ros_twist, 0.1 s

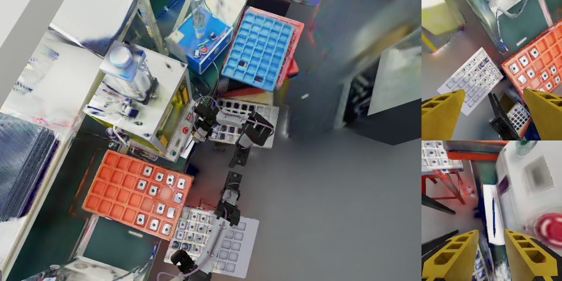R 269 -93 77, 36 53 -77, 93 -21 29, 39. L 113 504 246, 39 15 -91, 79 -55 25, 94. Camera 94 191 1327, 7 -22 -97, -95 -32 0

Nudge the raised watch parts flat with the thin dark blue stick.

right_twist: {linear: {x: 0.000, y: -0.001, z: -0.007}, angular: {x: 0.00, y: 0.00, z: 0.00}}
right_gripper: {position: 0.040}
left_twist: {linear: {x: 0.000, y: 0.000, z: 0.000}, angular: {x: 0.00, y: 0.00, z: 0.00}}
left_gripper: {position: 0.094}
